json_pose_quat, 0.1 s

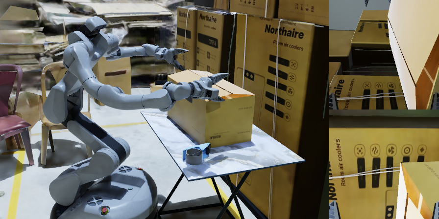R 731 -16 340, 49 86 -13, -9 -10 -99, 119. L 381 483 344, 88 -46 -8, -9 1 -100, 119. Camera 1021 -1668 825, -32 88 -34, 94 34 0
{"right": {"position": [0.731, -0.016, 0.340], "rotation": [0.639, -0.725, 0.202, -0.160], "gripper": 0.119}, "left": {"position": [0.381, 0.483, 0.344], "rotation": [0.342, -0.392, 0.622, -0.585], "gripper": 0.119}}

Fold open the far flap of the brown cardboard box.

{"right": {"position": [0.734, -0.010, 0.343], "rotation": [0.641, -0.724, 0.203, -0.150]}, "left": {"position": [0.384, 0.485, 0.344], "rotation": [0.347, -0.382, 0.630, -0.580]}}
